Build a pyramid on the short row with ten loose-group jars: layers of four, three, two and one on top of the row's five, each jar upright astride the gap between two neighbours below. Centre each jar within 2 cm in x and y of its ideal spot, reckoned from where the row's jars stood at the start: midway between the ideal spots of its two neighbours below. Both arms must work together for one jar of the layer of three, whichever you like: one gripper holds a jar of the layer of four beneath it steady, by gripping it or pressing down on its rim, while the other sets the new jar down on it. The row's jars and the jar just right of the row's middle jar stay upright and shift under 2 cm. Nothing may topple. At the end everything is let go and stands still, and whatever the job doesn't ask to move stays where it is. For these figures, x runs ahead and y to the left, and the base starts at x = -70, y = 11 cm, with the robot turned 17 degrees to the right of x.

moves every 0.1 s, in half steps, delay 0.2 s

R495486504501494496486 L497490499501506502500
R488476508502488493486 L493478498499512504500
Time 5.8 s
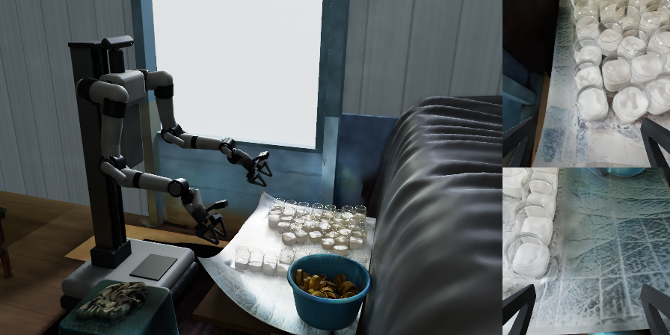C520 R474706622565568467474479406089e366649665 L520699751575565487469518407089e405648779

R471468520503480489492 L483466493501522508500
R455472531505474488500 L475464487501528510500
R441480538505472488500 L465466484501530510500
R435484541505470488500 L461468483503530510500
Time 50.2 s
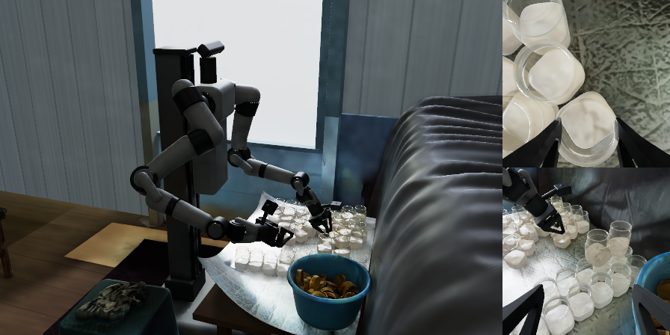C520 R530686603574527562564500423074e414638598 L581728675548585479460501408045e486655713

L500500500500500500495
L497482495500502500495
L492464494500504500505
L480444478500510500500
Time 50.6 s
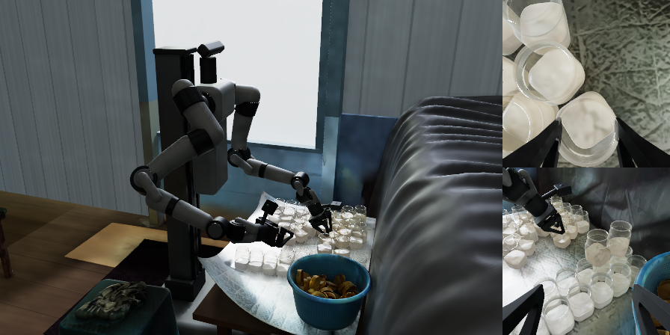C520 R530686603574527562564500423074e414638598 L581727675548585480460501408044e486655714

L463440460498516501500
L444440444498520501500
L440442444501520502500
L446452444501518502500
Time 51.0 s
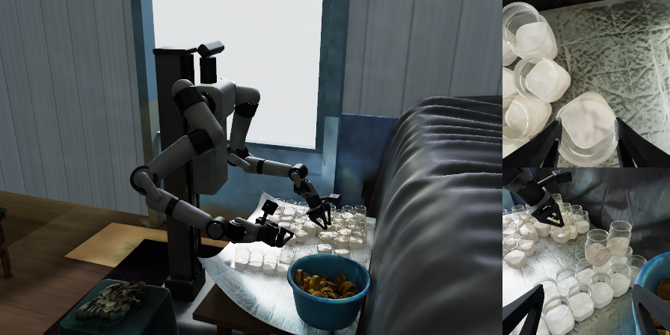C520 R530686603574527562564500423074e414638598 L576716669547585475453500412044e484655716

L456458452500516500500
L462464458502514499500
L461468454502514499500
L462470450502514499500e494502485
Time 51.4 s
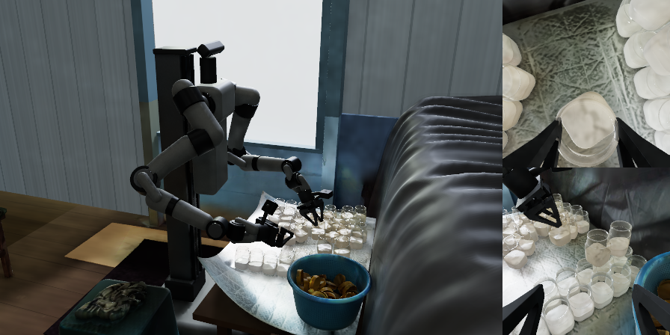C520 R530686603574527562564500423074e414638598 L566707658542585469441499419044e481654718

L466472449501514498500e493502481
L470476440498514499500
L468486432498514501500
L473490439501512502500
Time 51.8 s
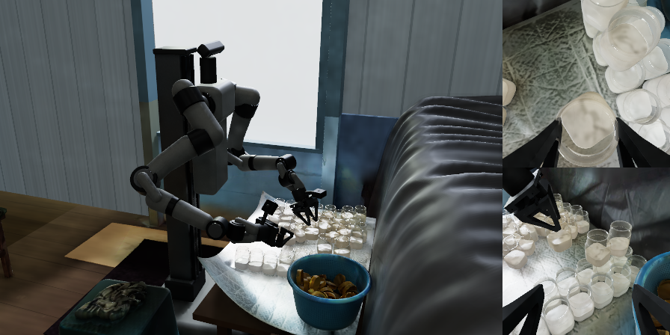C520 R530686603574527562564500423074e414638598 L558702648540585466433501425044e481654716

L491490465500506500500
L501496471499506498500
L500506467501508498500
L499506463499508498500
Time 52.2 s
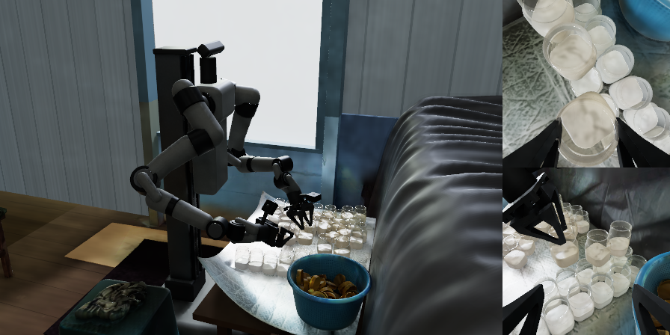C520 R530686603574527562564500423074e414638598 L552701637535586462428499431044e482654712

L501496473
L511502487
L512508491
L511506493
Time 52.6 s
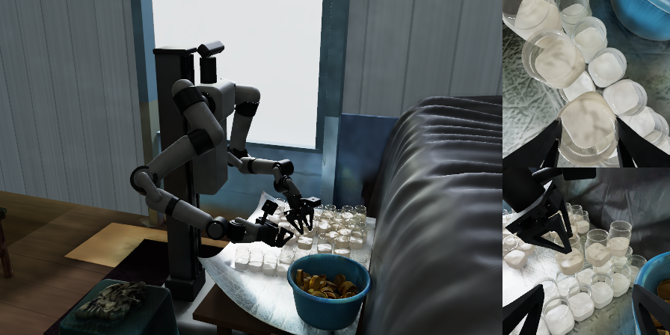C520 R530686603574527562564500423074e414638598 L552704633533586461425499433044e484654710

L509502496
L509502496e496502491
L509506496e495502489
L507504494
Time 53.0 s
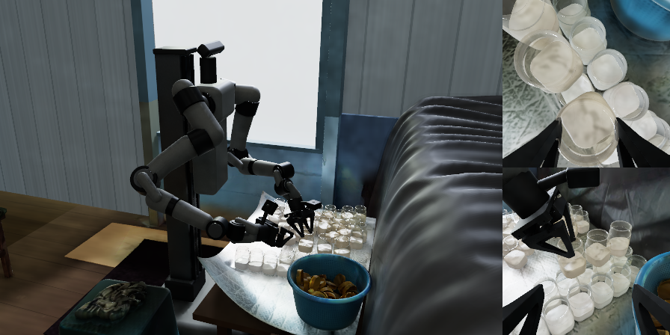C520 R530686603574527562564500423074e414638598 L553706632534586461425500434044e484654710

L497510495
L499508496
L501504498
hold
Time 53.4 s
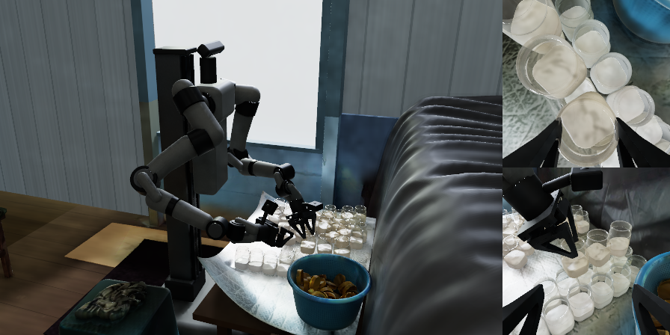C520 R530686603574527562564500423074e414638598 L554707631534586461425500434044e484654708

hold
hold
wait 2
L499500498500500500525
L499498498500500500525
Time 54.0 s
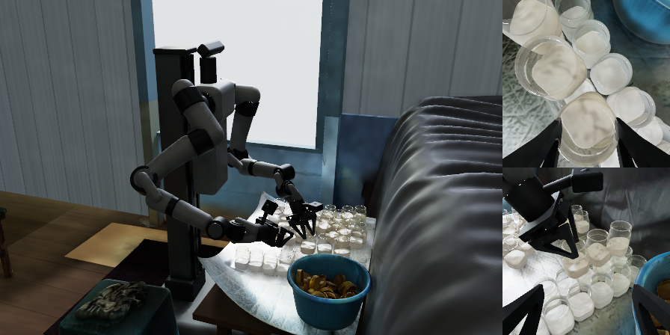C520 R530686603574527562564500423074e414638598 L554708631534585461425500434044e484654708

L500476500500500500516
L498456501
L506432513
L506422523502498501500
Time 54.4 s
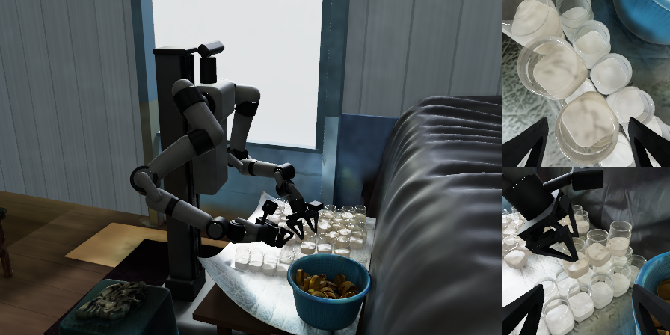C520 R530686603574527562564500423074e414638598 L554705631534585461425500434068e484654708

L521446546
L526476559502496499500
L525500578507496502500
L509500549505498503500
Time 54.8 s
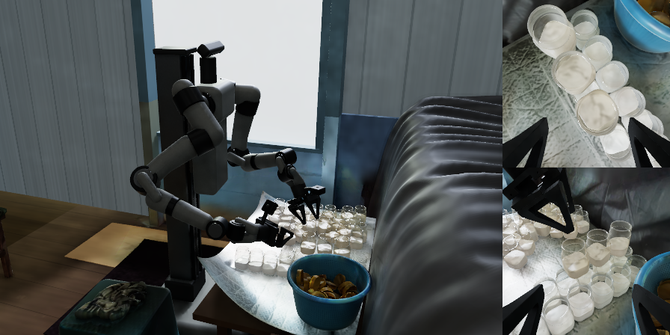C520 R530686603574527562564500423074e414638598 L557693637535585461426499432068e486654711

L514502544
L519508557503498503500
L528514573505496503500
L516506545
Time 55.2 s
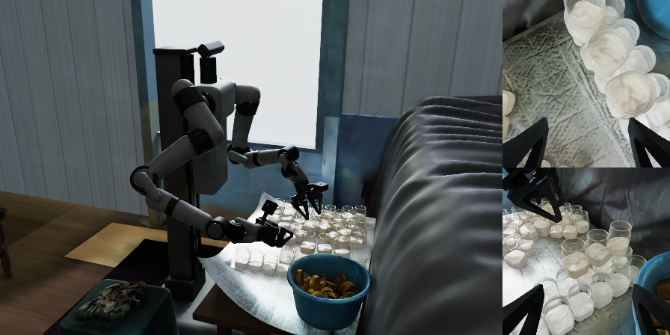C520 R530686603574527562564500423074e414638598 L560695648534587464428500431068e486653717

L515506540500500500500
L520512551501498502500
L527520569504496501500e510484547
L514514544e512486538
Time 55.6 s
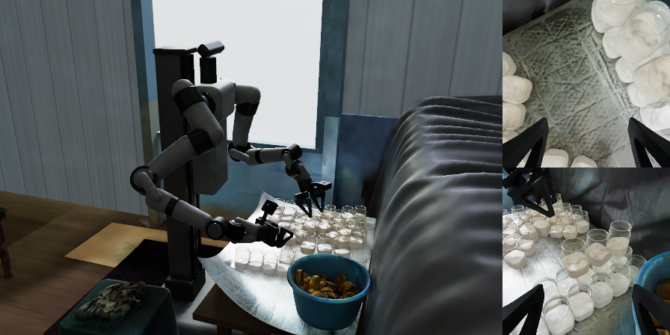C520 R530686603574527562564500423074e414638598 L565697659534588466430500429068e487652724

L515518548504498501500
L524518558502496501500
L527526569503496503500
L512520544
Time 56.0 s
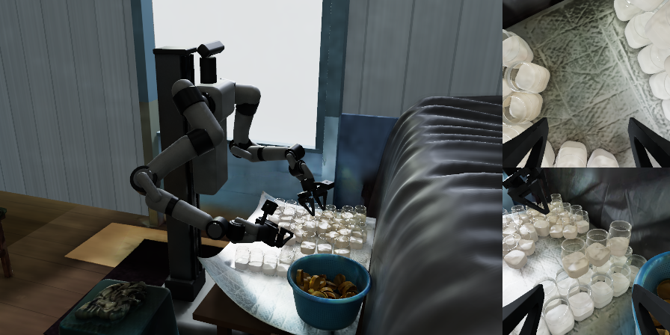C520 R530686603574527562564500423074e414638598 L569701669534588468431500427068e488650731

L511520541502498501500
L518524551502496501500
L522534567503496503500
L509526543
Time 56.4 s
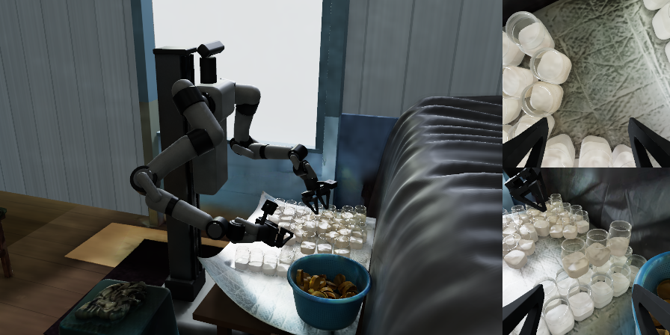C520 R530686603574527562564500423074e414638598 L573704680534589470433501426068e489648735

L509524541503498503500
L514526544501496504500
L516528554503496503500
L513520540e513486517
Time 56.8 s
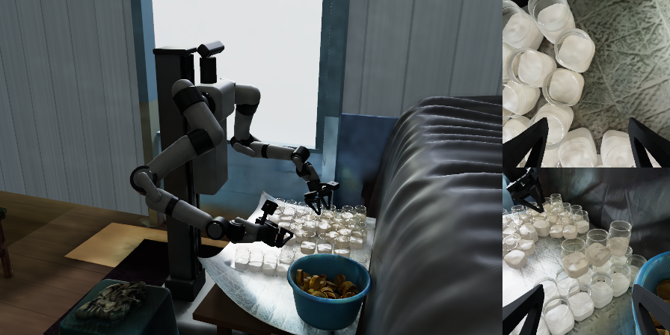C520 R530686603574527562564500423074e414638598 L576710690533590472435500424068e489646738

L510512522
L512510522502498501500
L513508517
L512508515
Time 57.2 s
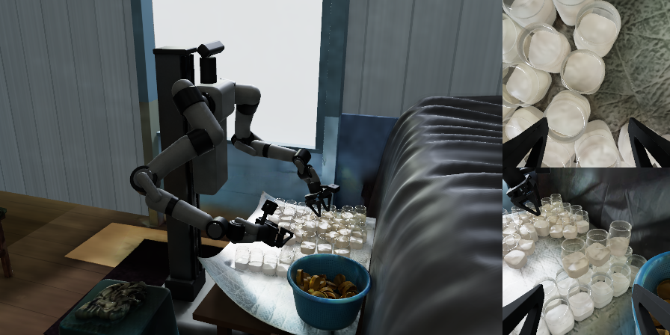C520 R530686603574527562564500423074e414638598 L578716697531591473436499423068e490645741

L509506512
L509506512
L509506512502498499500
L509506512
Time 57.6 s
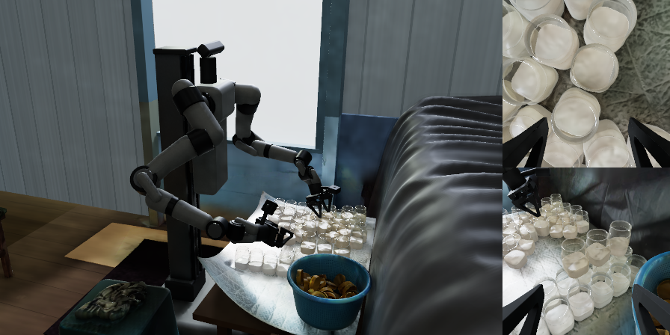C520 R530686603574527562564500423074e414638598 L579718699531591474437499423068e491644741

L509502512
L510498508
L507496504
L507496502
